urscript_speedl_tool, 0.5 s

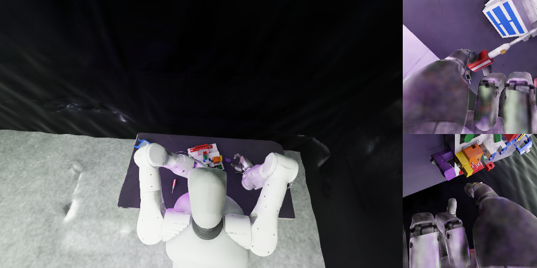R 247 1174 529, -57 71 42, -58 2 -81, 26, tips -39 -77 198, -35 -109 197, -18 -75 99, 1 -78 91, 19 -87 80. L 105 1216 385, 3 100 1, 97 -3 26, 16, tips -40 84 194, -40 109 195, -17 75 101, 3 76 93, 21 82 84. Camera 1324, 2 85 53, 100 -2 0

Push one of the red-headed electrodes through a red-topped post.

speedl(in_tool([0.000, 0.000, 0.000, 0.00, 0.00, 0.00]), a=5) # right
rq_move(182) # right
set_thumb([0.000, 0.000, 0.000]) # right
set_index([0.000, 0.000, 0.000]) # right
set_middle([0.000, 0.000, 0.000]) # right
set_ring([0.000, 0.000, 0.000]) # right
set_little([0.000, 0.000, 0.000]) # right
speedl(in_tool([0.011, 0.005, 0.011, 0.00, 0.00, 0.00]), a=5) # left
rq_move(223) # left
set_thumb([0.000, 0.000, 0.000]) # left
set_index([0.000, 0.000, 0.000]) # left
set_middle([0.000, 0.000, 0.000]) # left
set_ring([0.000, 0.000, 0.000]) # left
set_little([0.000, 0.000, 0.000]) # left
